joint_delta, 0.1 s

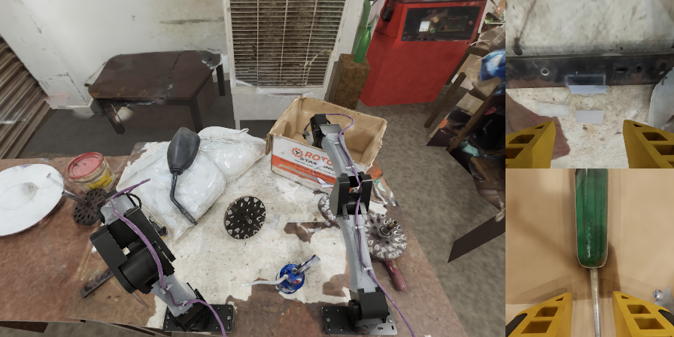R joints 6 158 155 -68 0 -8, 588 -168 39, 33 4 -94, 23 -97 4, 29. L joints 43 98 62 -57 0 -1, 201 417 45, -4 -4 -100, 70 -72 0, 52. Camera -106 60 840, 62 2 -78, 2 -100 -1

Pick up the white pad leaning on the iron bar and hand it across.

R499411452548498495501 L499513474565499499500
